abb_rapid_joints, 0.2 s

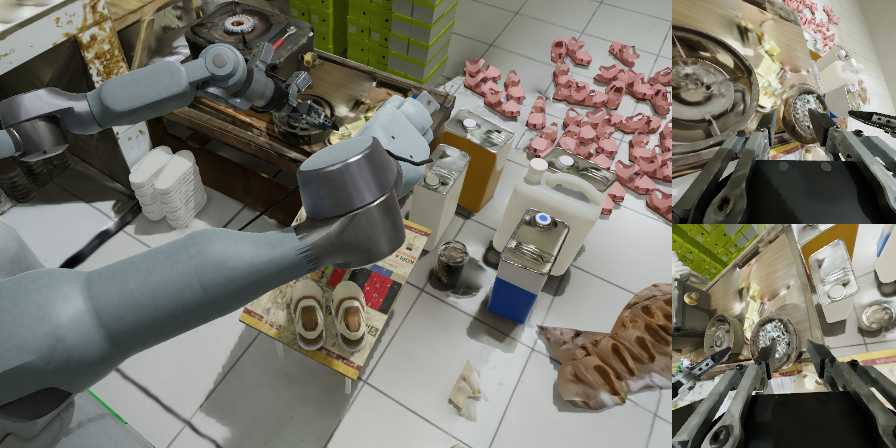R joints 38 57 -100 60 154 -29 8, 745 -194 143, 49 35 -80, -7 -90 -43, 44. L joints 3 -76 23 -61 -101 39 -34, 753 -41 142, 57 -46 -68, -11 -87 48, 43. Camera 5 -572 927, 52 35 -78, 56 -83 0
T_ROB_R: MoveAbsJ [37.6,57.4,-100.2,60.1,154.2,-28.8,7.9], vmax, fine, tool0;
T_ROB_R: g_MoveTo 43.6;
T_ROB_L: MoveAbsJ [3.2,-75.5,22.9,-60.7,-101.5,38.6,-34.0], vmax, fine, tool0;
T_ROB_L: g_MoveTo 43.4;

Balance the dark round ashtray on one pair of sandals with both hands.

T_ROB_R: MoveAbsJ [36.9,57.7,-100.0,59.7,154.3,-28.4,7.8], vmax, fine, tool0;
T_ROB_R: g_MoveTo 42.4;
T_ROB_L: MoveAbsJ [2.5,-76.5,23.5,-58.6,-100.9,38.8,-32.9], vmax, fine, tool0;
T_ROB_L: g_MoveTo 42.9;
